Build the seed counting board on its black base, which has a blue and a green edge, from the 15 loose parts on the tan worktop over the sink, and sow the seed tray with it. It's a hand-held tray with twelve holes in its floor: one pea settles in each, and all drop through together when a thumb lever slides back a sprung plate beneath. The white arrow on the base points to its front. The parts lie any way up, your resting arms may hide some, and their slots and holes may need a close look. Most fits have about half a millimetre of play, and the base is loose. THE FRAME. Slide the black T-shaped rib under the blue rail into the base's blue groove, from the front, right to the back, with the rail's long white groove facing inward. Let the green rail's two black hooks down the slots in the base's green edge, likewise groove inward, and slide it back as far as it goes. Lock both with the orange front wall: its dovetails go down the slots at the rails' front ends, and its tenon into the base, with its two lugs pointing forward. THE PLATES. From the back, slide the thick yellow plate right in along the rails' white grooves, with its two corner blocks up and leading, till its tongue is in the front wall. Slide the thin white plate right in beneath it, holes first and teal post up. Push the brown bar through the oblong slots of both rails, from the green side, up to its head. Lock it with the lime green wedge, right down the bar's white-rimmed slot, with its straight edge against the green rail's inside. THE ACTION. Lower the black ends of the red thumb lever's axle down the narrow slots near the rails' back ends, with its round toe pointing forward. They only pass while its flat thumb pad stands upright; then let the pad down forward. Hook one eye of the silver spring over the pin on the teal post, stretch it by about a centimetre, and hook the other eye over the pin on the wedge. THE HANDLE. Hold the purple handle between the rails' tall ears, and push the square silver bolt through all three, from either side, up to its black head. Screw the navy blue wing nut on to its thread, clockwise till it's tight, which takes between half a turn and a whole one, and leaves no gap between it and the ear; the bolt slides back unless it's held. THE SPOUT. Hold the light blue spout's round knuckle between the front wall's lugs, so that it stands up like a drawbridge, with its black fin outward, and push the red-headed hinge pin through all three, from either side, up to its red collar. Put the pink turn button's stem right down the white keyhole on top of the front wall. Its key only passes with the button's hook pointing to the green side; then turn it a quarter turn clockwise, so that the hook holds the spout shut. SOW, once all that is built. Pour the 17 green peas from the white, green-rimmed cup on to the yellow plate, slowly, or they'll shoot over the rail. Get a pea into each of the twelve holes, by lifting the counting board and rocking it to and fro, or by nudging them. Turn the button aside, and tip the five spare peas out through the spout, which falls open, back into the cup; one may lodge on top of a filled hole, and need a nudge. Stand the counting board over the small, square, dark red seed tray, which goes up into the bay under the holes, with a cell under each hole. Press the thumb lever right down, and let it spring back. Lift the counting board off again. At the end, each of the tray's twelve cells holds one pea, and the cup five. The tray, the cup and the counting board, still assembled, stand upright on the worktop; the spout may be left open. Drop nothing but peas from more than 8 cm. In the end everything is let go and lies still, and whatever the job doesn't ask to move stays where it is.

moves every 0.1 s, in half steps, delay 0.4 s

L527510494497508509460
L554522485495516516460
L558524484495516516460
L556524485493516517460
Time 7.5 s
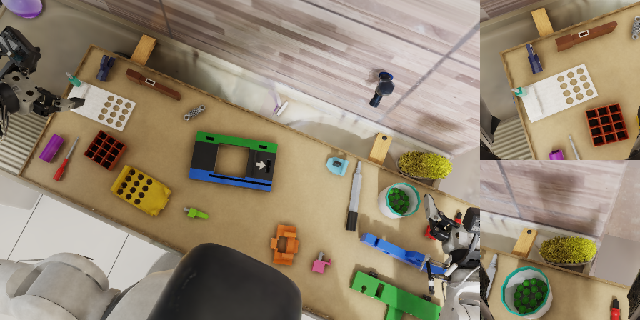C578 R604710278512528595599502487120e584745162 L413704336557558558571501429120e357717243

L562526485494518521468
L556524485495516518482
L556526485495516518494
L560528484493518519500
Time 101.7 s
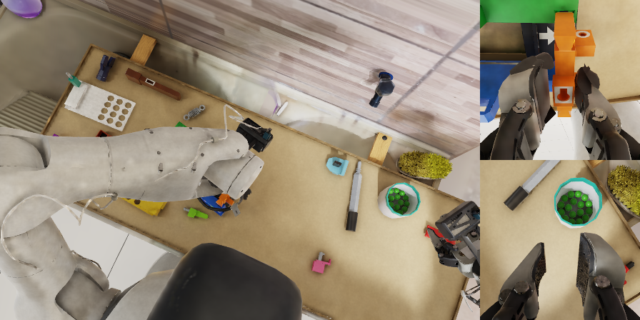C578 R593715262464575556584499555026e602696156 L494734284502600500580499440017e425632271

L501500498
L501500498500502500490
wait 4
L500504500
L500506500
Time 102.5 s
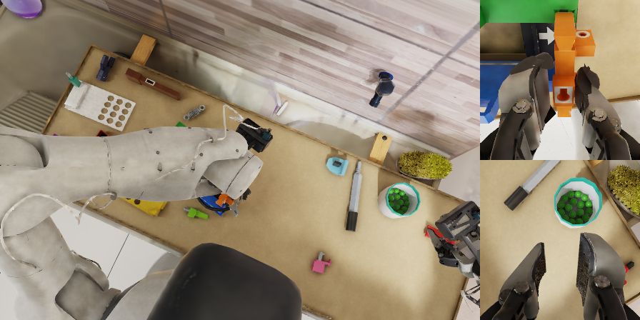C578 R593715262464575556584499555026e602696156 L494735284502600500580498440017e425633271

L500508500
L500510500
L498512499
L498512499
L497510497
L494508495
L494508495
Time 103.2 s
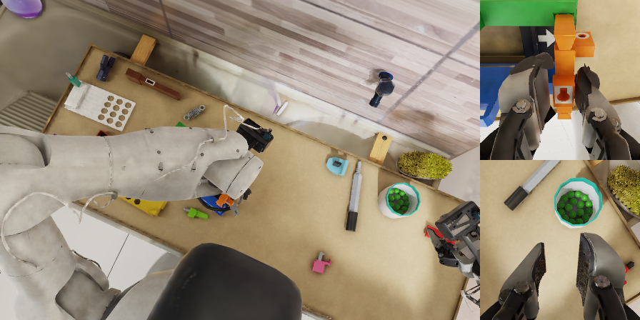C578 R593715262464575556584499555026e602696156 L494735284502600500580498440017e425633271

L494508495
L494508495
L494508495
L494506495
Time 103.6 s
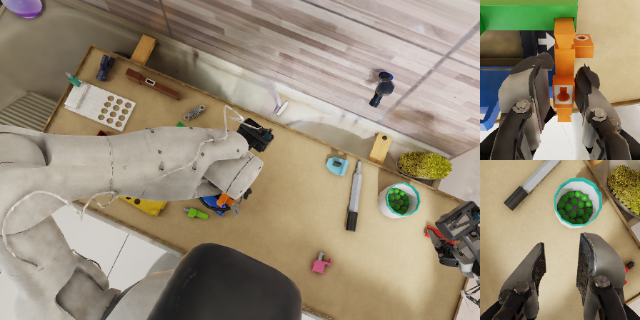C578 R593715262464575556584499555026e602696156 L495736285503600501580498440017e425633271

L494506495
L494506495
L494506495
L494506495
L494506495
L494506495
L494494495498500501490
L496482495499498496490
L498488499
L501498502
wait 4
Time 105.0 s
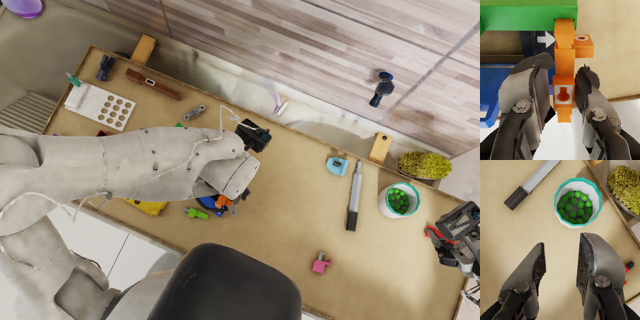C578 R593715262464575556584499555026e602696156 L494734284504600500580497440017e423633271

L501502504501502502490
L503504503
L503506503
L501508504501502502490
L501508502
hold
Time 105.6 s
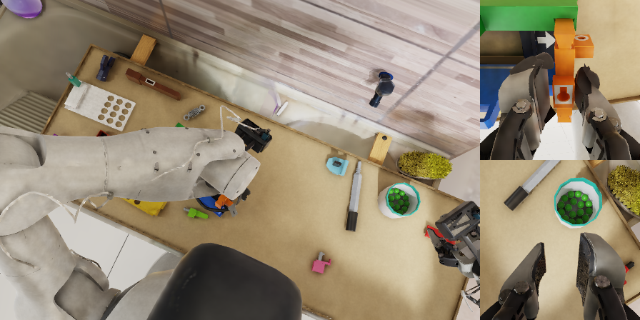C578 R593715262464575556584499555026e602696156 L494735284504600500580497440017e424633271

hold
hold
hold
L500502500508502498490
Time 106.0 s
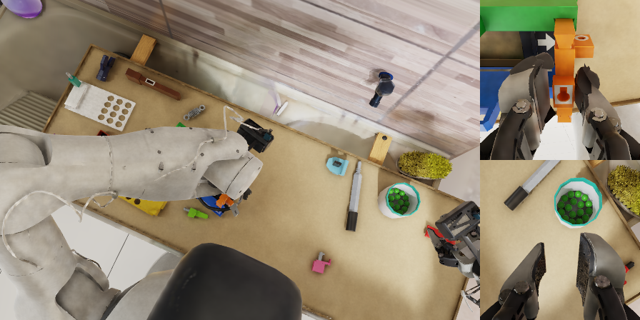C578 R593715262464575556584499555026e602696156 L494736284503600500579498439017e425633271

L498504499513502494490
L496502493508502493490
L496500495505500496490
L496502495505500496490
L496504495505500496490
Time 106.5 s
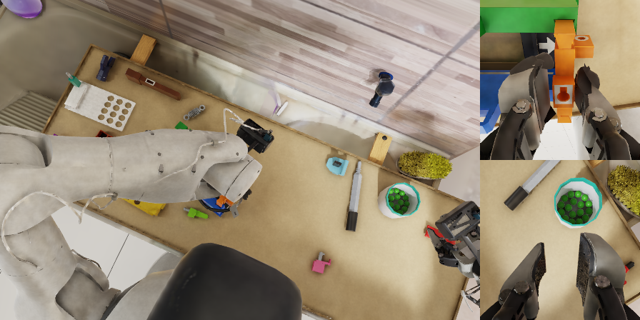C578 R593715262464575556584499555026e602696156 L495736285504600504579499438017e424633271

L497502497
Le501494491
Le501494491
hold
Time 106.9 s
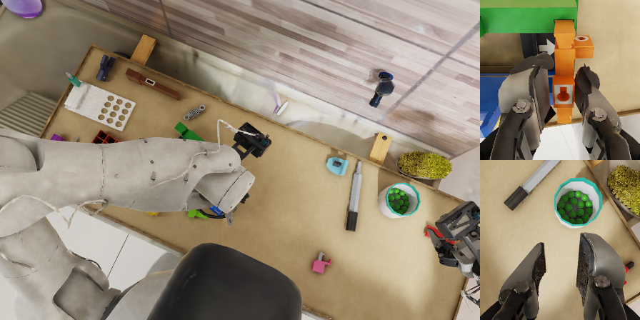C578 R593715262464575556584499555026e602696156 L494737284508599509579499438017e422632270

hold
hold
hold
hold
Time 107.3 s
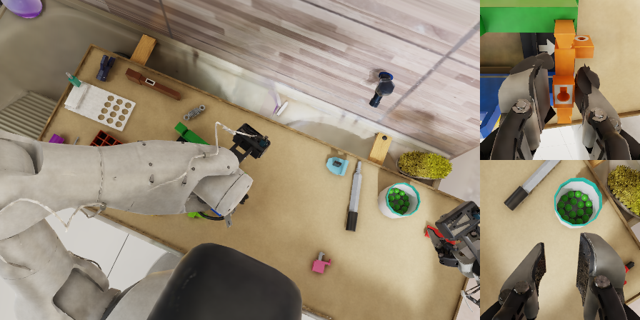C578 R593715262464575556584499555026e602696156 L494737284508599510579499438017e422632270

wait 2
L500512500502502499490
L500524500
L498522499
L500518500502502499490
L500518500
L499518498
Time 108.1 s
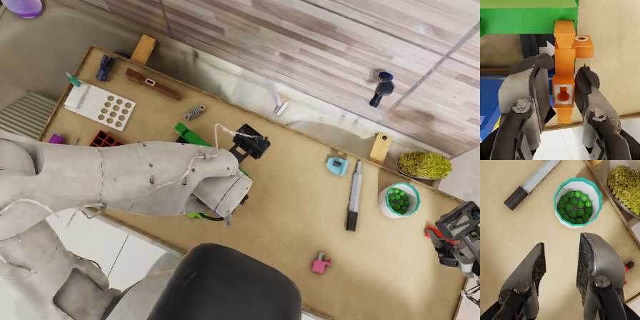C578 R593715262464575556584499555026e602696156 L494738284509599511578500438017e422632270

L500514500501500502490e514498498
L500512500e513496496
L500510500
L498510501
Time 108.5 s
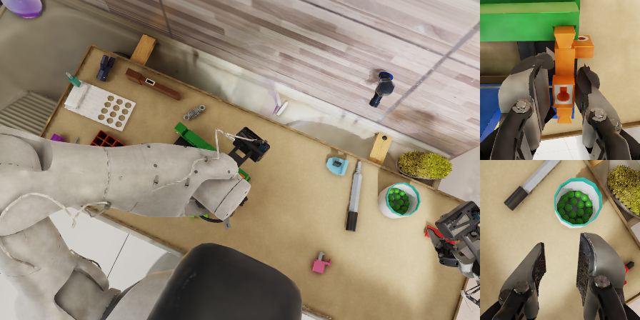C578 R593715262464575556584499555026e602696156 L494742284509599512578500437017e424633271

L498512501
L498514501
L499510498
L499506498
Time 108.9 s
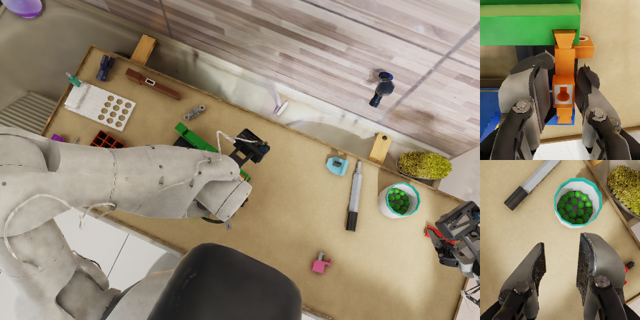C578 R593715262464575556584499555026e602696156 L494744284509599512578501437017e426633271

L500506500
L500504500
L500504500
L500506500
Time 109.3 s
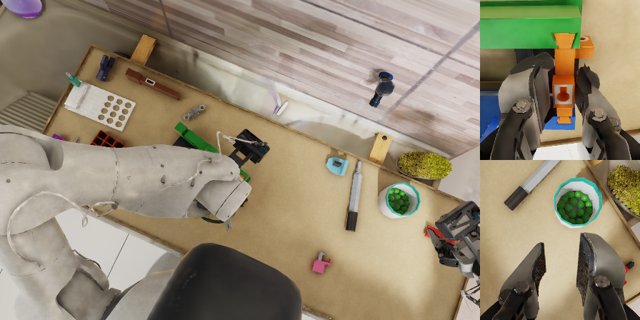C578 R593715262464575556584499555026e602696156 L494745284509599512578501437017e426633272

L500506500
L500504500
L500504500
L500506500
L500506500
L500504500
L500504500
L500506500
L500506500500500500518
L500504500500500500518
L499504498500500500514
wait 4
L497470497
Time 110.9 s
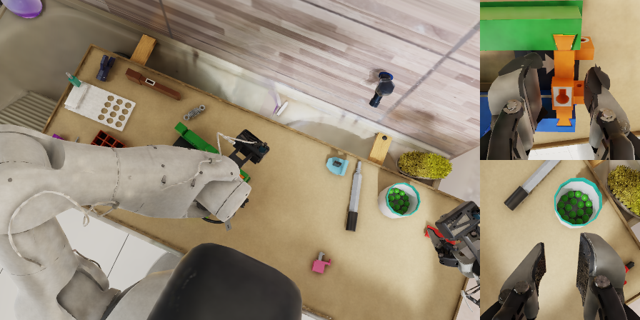C578 R593715262464575556584499555026e602696156 L494746284509599512578501437033e426633271

L493440492
L481416514504498499500
L466410533506496500500
L459428544506492500500
L455450543506492498500
L450462541504492499500
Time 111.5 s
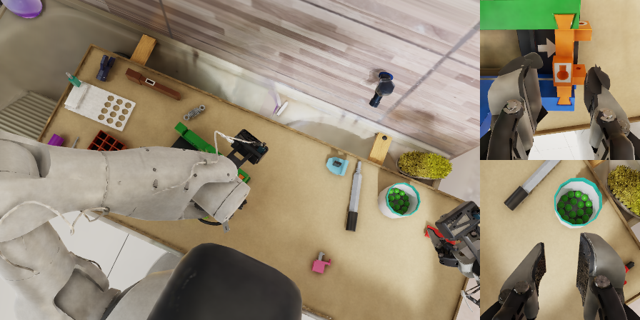C578 R593715262464575556584499555026e602696156 L492739283508599511578501437033e422631268

L444468536502492501500
L442474535502492501500
L441476533502492501500
L437480528501492502500
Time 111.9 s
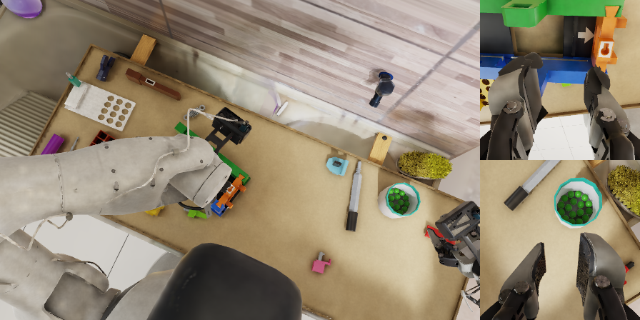C578 R593715262464575556584499555026e602696156 L483726291506599515580504441033e411629261

L432486523498492501500
L431488521498492501500e443520486
L431494515498492501500
L431500507496492501500
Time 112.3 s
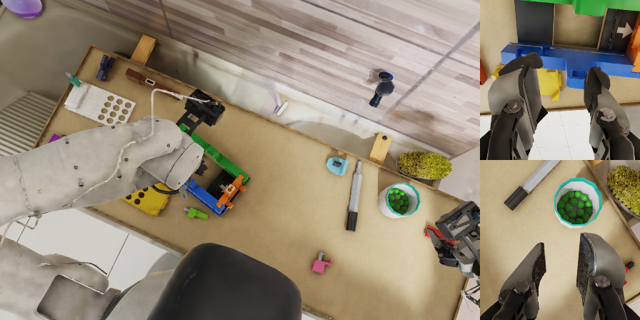C578 R593715262464575556584499555026e602696156 L471721298504598517583506445033e401630257

L428502503494492502500
L430512496492494500500
L434520489489496499500
L435524485489498499500
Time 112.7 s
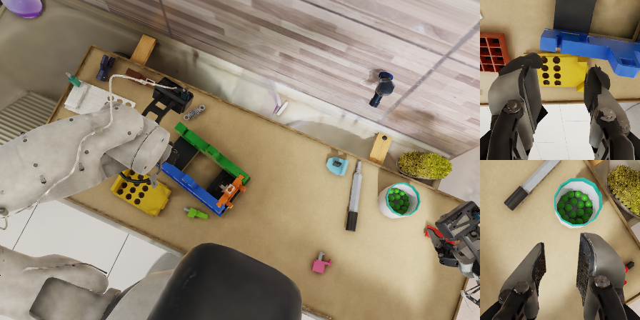C578 R593715262464575556584499555026e602696156 L456719302501599516586507449033e390633254

L444534482489500499500
L453546475489500499500
L458546473489500499500
L474528483494502500500
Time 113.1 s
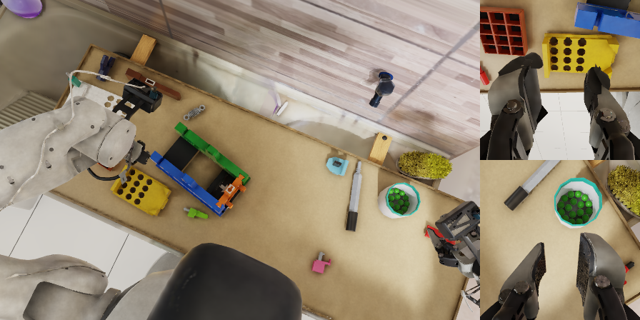C578 R593715262464575556584499555026e602696156 L442722301500600510588505452033e381638250

L487526491496502499500
L492532494
L493534492
L495528491496500501500
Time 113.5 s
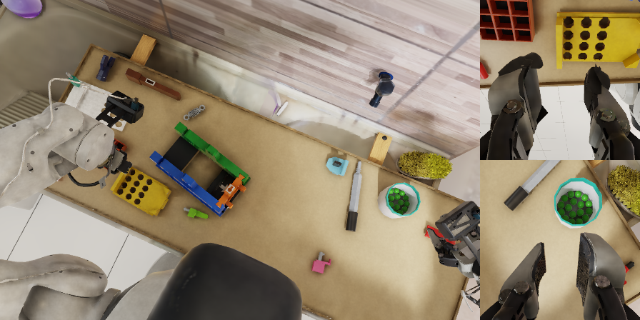C578 R593715262464575556584499555026e602696156 L433731296500600503587502451033e375642247

L496522493
L497518497
L497514497498502499500
L497512497
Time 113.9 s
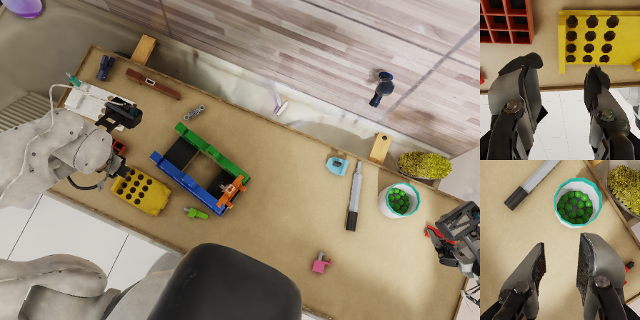C578 R593715262464575556584499555026e602696156 L431736295500600501587501451033e373644248

L498510499
L497510497
L499512496
L499508498
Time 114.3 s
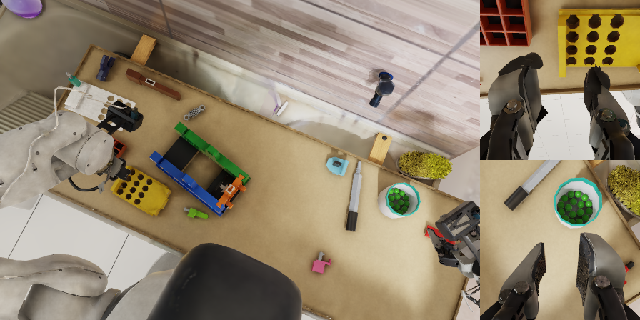C578 R593715262464575556584499555026e602696156 L430740294500600500587500450033e373645249

L499504498
hold
hold
hold
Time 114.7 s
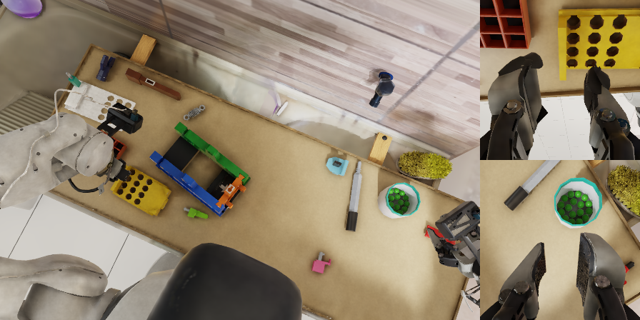C578 R593715262464575556584499555026e602696156 L430741294500600500587500450033e373645250

hold
L501518502
L501534502
L499536496
L499530496
L499518496
L499514496
